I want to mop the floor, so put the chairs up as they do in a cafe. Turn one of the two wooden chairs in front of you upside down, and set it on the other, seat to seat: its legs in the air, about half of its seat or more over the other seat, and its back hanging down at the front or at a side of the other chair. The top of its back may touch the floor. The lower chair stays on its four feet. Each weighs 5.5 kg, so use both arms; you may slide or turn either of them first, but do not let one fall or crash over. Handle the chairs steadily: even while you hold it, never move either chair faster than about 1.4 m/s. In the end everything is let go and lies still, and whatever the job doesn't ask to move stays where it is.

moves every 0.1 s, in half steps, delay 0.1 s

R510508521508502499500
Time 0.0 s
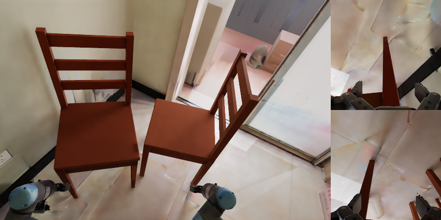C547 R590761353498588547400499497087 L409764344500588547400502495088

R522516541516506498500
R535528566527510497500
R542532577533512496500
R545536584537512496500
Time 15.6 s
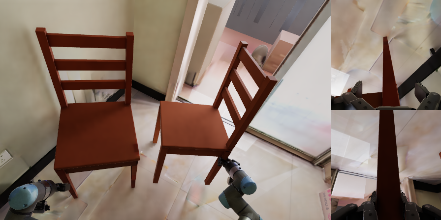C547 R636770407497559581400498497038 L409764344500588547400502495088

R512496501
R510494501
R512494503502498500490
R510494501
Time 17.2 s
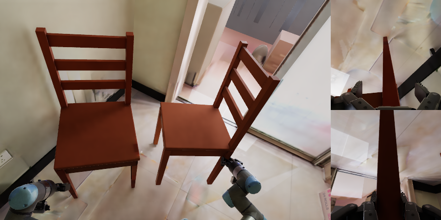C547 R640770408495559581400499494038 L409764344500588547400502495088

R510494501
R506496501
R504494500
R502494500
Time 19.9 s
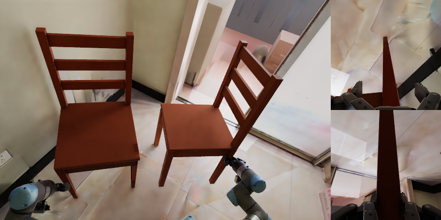C547 R645769409492559581400498491038 L409764344500588547400502495088

R516496504502496498490
R514496504
R514496502
R514496504500498500490
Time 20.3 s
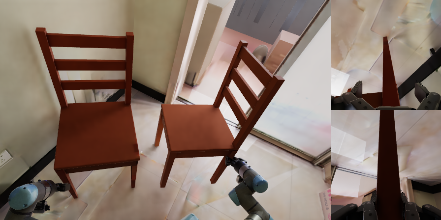C547 R647770410490558581401499489038 L409764344500588547400502495088

R516496504
R516496504
R514496504500498500490
R514496502
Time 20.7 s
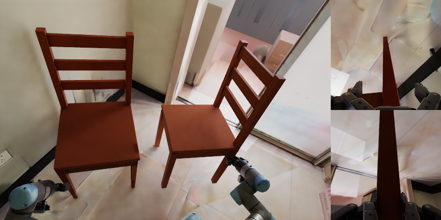C547 R649769410489558580401499488038 L409764344500588547400502495088

R516498502
R514496504502498498490
R516496504
R514496504
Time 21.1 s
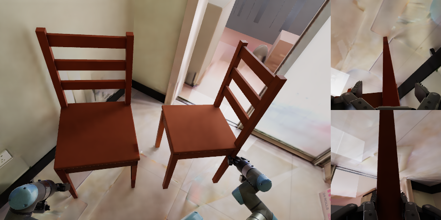C547 R651770411488558580401499486038 L409764344500588547400502495088

R514496502500498500490
R516496502
R516496502
R514496504500498500490
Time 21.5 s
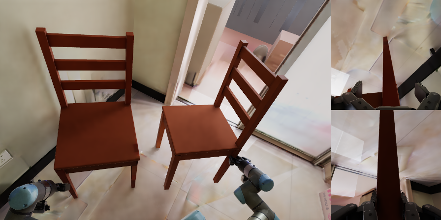C547 R653770411487558580401499485038 L409764344500588547400502495088

R514496504
R514496504
R514496504502498500490
R514496502
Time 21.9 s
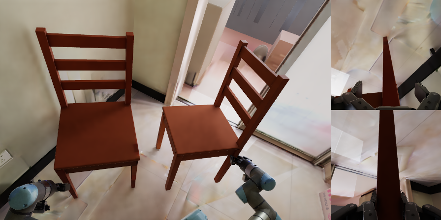C547 R655770412486559580401499484038 L409764344500588547400502495088

R516496502
R514494504
R514494504500498498490
R514496502
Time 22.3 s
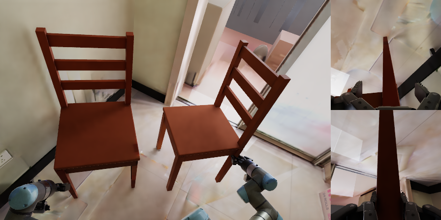C547 R657770413485558580401498483038 L409764344500588547400502495088

R514496502
R514496502502498500490
R510496501
R510496501
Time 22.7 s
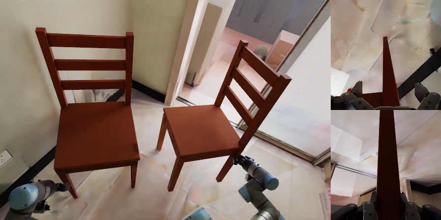C547 R659770413484558580402499481038 L409764344500588547400502495088

R508494503
R510494503
R508496501
R508496501
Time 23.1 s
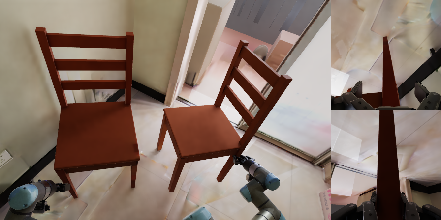C547 R660770413484558580402499481038 L409764344500588547400502495088

R508496501
R508496501500498500490
R508496501
R508496501
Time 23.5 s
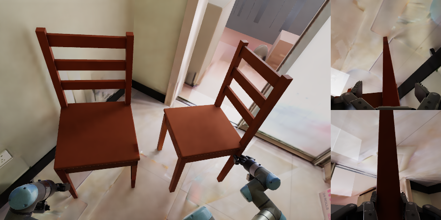C547 R661770414483558579402498480038 L409764344500588547400502495088

R508494501
R508494501
R508496501
R508494501
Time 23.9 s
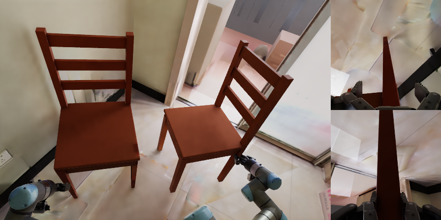C547 R662770414483558579402498480038 L409764344500588547400502495088

R510496501500498498490
R508494501
R506496501
R502494500
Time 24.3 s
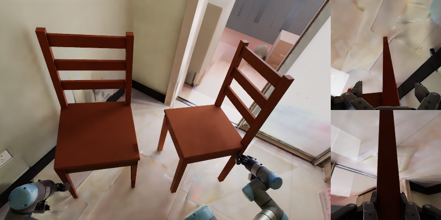C547 R662770414482559579402499479038 L409764344500588547400502495088

R502494500
R502494500
R502494500
R502494500
R502494500
R502494500
R502494500
R502494500
R502494500
R502494500
R502494500
R502494500
R504494500
R504494500
R508494501502498500490
R508494501
R512494503502496498490
R510494503
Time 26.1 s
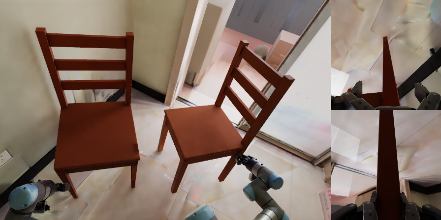C547 R663770414481558579402499478038 L409764344500588547400502495088

R512494503502496498490
R512496503500496500490
R514496504500494500490
R512494503
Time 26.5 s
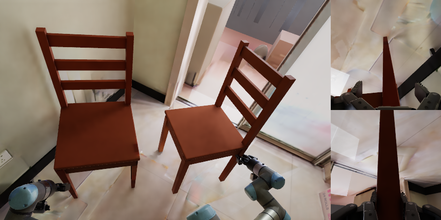C547 R665770415479558578403499475038 L409764344500588547400502495088

R512496501502496498490
R512494503
R514494504502496498490
R512494503502496500490
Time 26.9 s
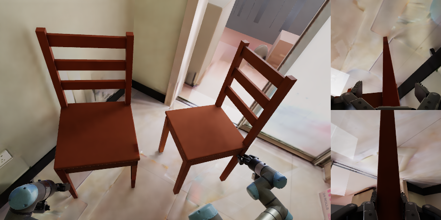C547 R667770415478558578404500473038 L409764344500588547400502495088

R512494503502494500490
R512494503
R512492503500496498490
R512492503
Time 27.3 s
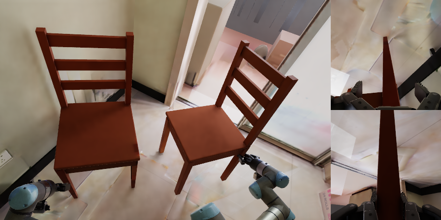C547 R669770416476558578404499471038 L409764344500588547400502495088

R512494503
R512494503502498500490
R512494503
R514494502
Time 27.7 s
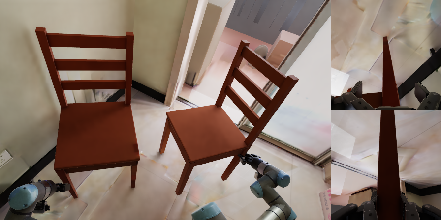C547 R670770416475558577405500469038 L409764344500588547400502495088

R512494503502498500490
R512494503
R512494503
R512492503500498498490
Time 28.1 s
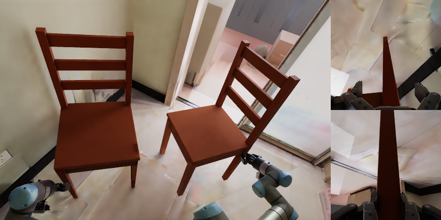C547 R672770417474558577405499468038 L409764344500588547400502495088

R512494503
R514494502
R512494503502498500490
R512494503
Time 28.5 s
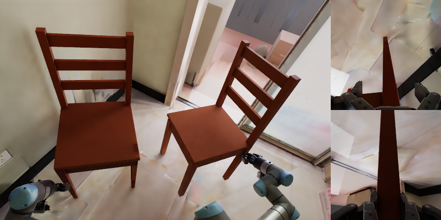C547 R674770418473558577406500467038 L409764344500588547400502495088

R512494503
R510494503
R512494501502498500490
R514494502
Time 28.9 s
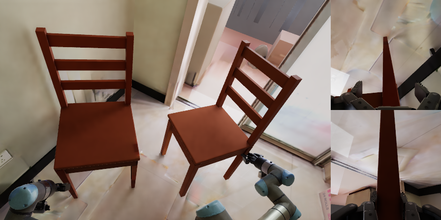C547 R675770418472558577406500466038 L409764344500588547400502495088

R514494502
R512492503500498498490
R512492503
R512494503
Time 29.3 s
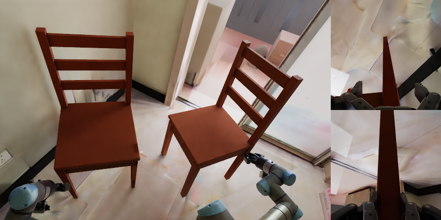C547 R677770419471558576406500465038 L409764344500588547400502495088

R508494503
R508494501
R508494501502498500490
R508494501
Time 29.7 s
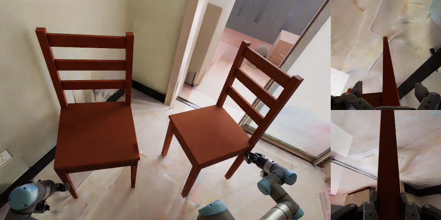C547 R678770419471558576407500464038 L409764344500588547400502495088

R506494501
R506492503
R506492503
R508492503
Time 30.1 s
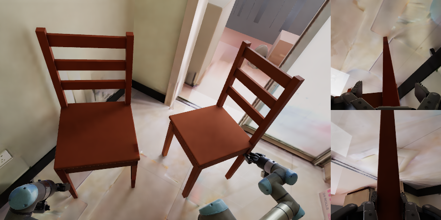C547 R679770419470558576407500464038 L409764344500588547400502495088

R506494501
R508494503
R506494501
R508494501
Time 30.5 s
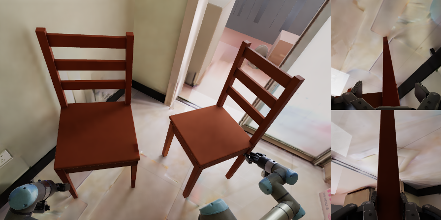C547 R680770420470558576407500464038 L409764344500588547400502495088

R506494501502498500490
R508494501
R508494503
R506492503
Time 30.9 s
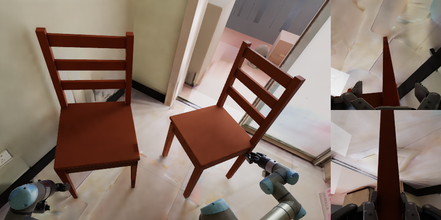C547 R681770420469558576407500463038 L409764344500588547400502495088

R504492500
R502492500
R502492500
R502492500
R502492500
R500492500
R500492500
R500492500
R500492500
R500492500
R500492500
R500492500
R500492500
R500492500
R502492500
R502494498
R504494498
R506494497500498500490
R509494495
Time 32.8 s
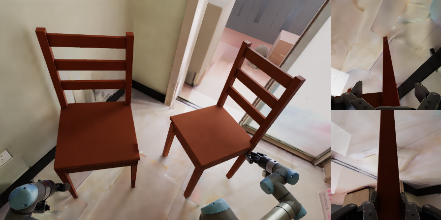C547 R681771420469558575407499462038 L409764344500588547400502495088

R511492495
R511492495502498498490
R511492495
R511492495
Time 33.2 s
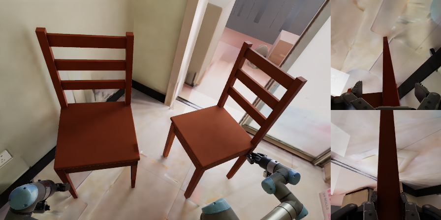C547 R682771419468558575408499461038 L409764344500588547400502495088

R510492497
R510490497502498500490
R511490495
R511490495
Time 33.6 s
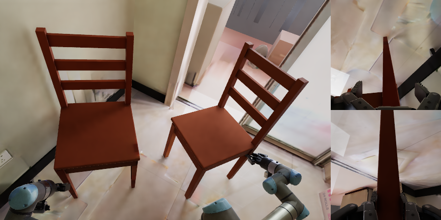C547 R684771418467558574408499460038 L409764344500588547400502495088

R511492495502498498490
R510492497
R511492495
R508490497
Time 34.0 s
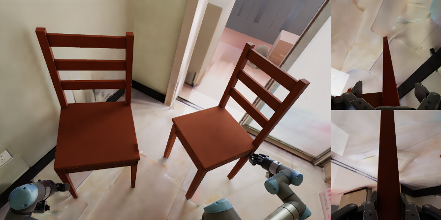C547 R685771418466558574409500459038 L409764344500588547400502495088

R511490495502498500490
R510490497
R511492495
R509492495
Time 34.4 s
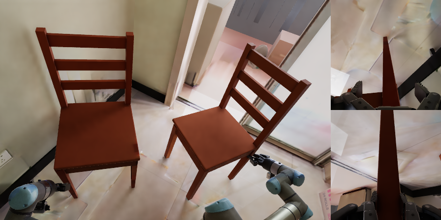C547 R686772417465558574409499458038 L409764344500588547400502495088

R511492495
R511490495
R510490497
R511490495
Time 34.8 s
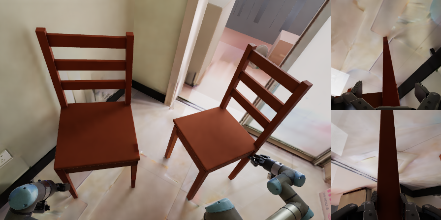C547 R687772416465558574409499458038 L409764344500588547400502495088

R510492497
R511492495
R510492497
R511492495
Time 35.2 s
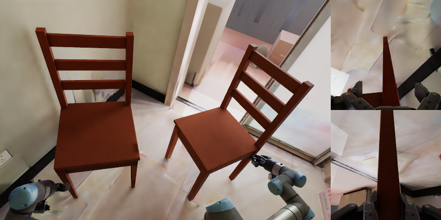C547 R688772416465558574409499458038 L409764344500588547400502495088

R511490495
R511490495
R511490495
R511490495
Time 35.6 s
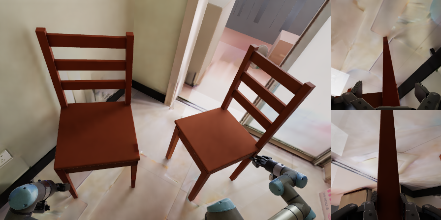C547 R690772415465558574409499458038 L409764344500588547400502495088

R511492495
R510490497
R510492497504500500490
R511492495
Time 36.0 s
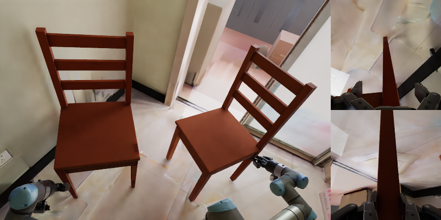C547 R691772414465558574409499458037 L409764344500588547400502495088

R511492495
R506490497
R506486497
R508488499
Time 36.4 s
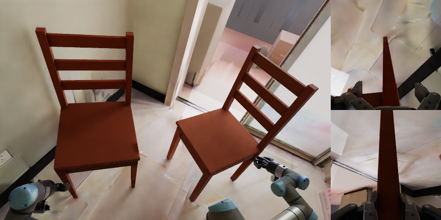C547 R692773414465557574409499457037 L409764344500588547400502495088

R508488497
R508490497
R506490497
R506490497
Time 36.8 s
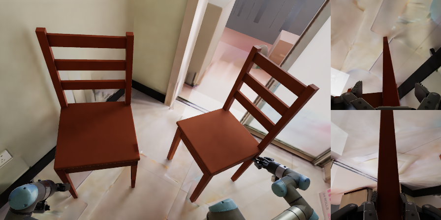C547 R693773413465557574410499457037 L409764344500588547400502495088

R506490499
R506490499
R506490499
R506492497
